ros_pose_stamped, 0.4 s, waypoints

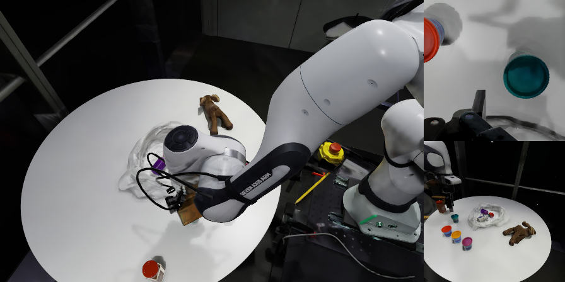R 503 243 121, -1 0 -100, 63 78 -1, 80. Camera 327 497 860, 24 -55 -80, -92 -40 0
pose: {position: {x: 0.5028, y: 0.2427, z: 0.1207}, orientation: {x: -0.334, y: -0.942, z: 0.002, w: 0.007}}
gripper: {position: 0.0801}

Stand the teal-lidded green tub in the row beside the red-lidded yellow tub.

pose: {position: {x: 0.5081, y: 0.2428, z: 0.0472}, orientation: {x: -0.339, y: -0.941, z: 0.003, w: 0.002}}
gripper: {position: 0.0799}
